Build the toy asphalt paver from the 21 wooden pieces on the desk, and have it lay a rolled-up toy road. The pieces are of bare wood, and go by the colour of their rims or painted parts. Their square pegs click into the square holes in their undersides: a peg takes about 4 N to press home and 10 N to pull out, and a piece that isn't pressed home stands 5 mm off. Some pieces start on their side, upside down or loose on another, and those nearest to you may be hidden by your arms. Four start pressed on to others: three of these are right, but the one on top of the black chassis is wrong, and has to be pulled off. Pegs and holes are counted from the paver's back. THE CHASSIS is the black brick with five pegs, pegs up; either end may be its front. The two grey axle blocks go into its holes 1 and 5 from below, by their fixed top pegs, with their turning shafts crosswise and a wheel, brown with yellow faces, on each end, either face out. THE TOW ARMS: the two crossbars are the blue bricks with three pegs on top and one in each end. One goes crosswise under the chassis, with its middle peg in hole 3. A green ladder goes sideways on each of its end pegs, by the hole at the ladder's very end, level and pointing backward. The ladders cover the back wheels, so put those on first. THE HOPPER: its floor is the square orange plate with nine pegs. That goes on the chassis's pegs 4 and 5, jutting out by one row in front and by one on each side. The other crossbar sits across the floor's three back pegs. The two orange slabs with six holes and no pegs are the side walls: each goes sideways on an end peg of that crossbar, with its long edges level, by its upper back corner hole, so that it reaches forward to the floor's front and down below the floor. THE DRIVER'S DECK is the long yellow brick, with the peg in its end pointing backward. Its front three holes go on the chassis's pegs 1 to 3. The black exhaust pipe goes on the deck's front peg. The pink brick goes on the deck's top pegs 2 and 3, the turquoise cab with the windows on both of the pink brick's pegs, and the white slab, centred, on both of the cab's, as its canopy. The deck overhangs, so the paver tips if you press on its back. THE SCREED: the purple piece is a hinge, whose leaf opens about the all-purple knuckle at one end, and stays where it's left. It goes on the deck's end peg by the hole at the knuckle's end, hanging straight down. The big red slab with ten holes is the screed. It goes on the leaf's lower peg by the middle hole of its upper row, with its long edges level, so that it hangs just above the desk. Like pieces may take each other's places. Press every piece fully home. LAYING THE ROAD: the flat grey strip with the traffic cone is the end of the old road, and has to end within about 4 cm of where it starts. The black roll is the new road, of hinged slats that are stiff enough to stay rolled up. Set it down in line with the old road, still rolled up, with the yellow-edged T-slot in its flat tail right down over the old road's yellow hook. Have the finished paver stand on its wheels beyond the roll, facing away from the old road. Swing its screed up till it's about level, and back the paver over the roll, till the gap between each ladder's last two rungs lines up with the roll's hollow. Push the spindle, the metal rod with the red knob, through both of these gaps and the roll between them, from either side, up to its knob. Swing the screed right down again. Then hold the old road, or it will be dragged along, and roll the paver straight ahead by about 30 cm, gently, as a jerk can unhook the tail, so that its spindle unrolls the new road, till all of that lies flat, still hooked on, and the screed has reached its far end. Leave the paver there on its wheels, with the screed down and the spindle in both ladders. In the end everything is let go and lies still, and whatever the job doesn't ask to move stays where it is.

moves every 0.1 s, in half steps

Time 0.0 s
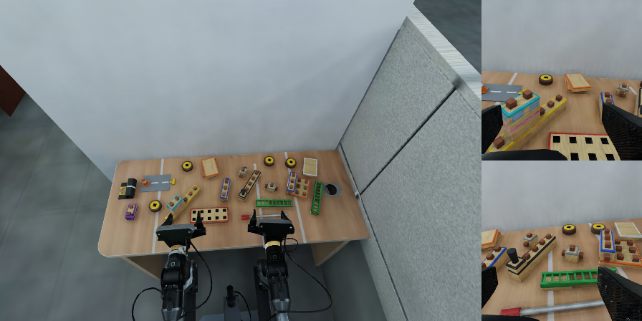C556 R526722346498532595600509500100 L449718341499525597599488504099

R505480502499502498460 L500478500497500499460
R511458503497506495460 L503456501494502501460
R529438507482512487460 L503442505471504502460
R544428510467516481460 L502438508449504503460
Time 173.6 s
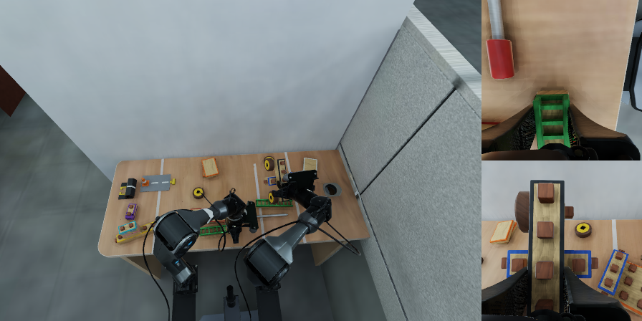C556 R539709370464558573593523528031 L494752340498600499512499401031

R481508515498494505490 L501462502
R463516532496490509490 L500446504
R428530560493482517490 L496442518500488488490
R403542582490478524490 L491446530500474479490
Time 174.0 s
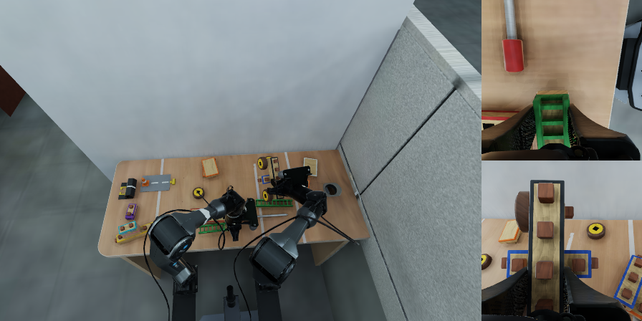C556 R532712375455558568589529535031 L493745341500600499515499401031

R390546594488476527490 L482438560499446457490
R385548599488474527490 L477428583501424438490
R385546599488474527490 L476420602503410426490
R383548600488474527490 L476416611505406422490
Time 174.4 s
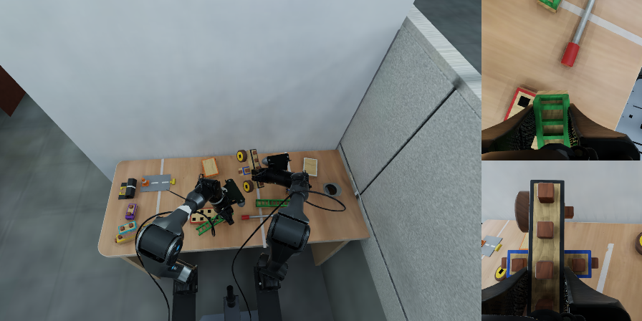C556 R513720391437555555577545545031 L487736353529596503552487416031

R401540581489478522490 L476412615507404421490
R419532565492482518490 L474408619507402421490
R453518535496490509490 L472406620509402420490
R476508515498494505490 L467406620508402423490
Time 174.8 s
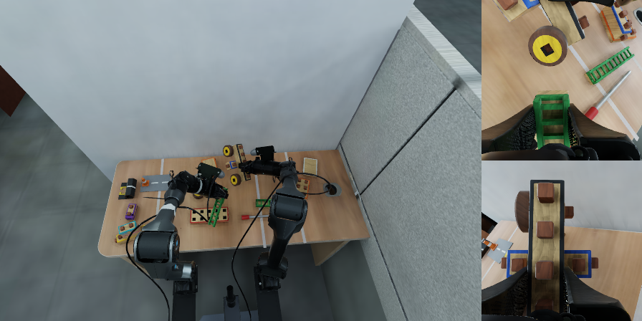C556 R502725401428551546569553549031 L481725371557576530579460454031

R489502504 L472418620508406427490
R491500500 L478432619505410429490
R492500498 L499470598503440451490
R492502498 L515506578501466472490
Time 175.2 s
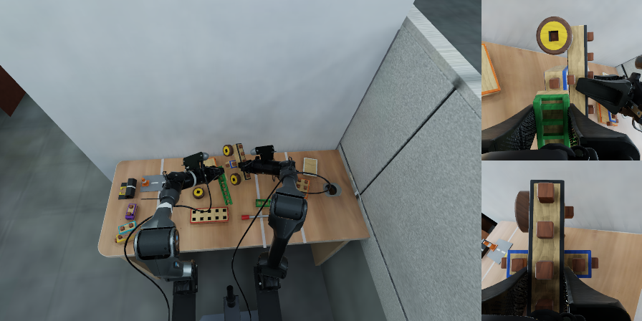C556 R502725401428551546569553549031 L478717388559556558575435486031

R493502499 L518514545501488490490
R495500498 L512504523
R496500497 L504490511
L501486511
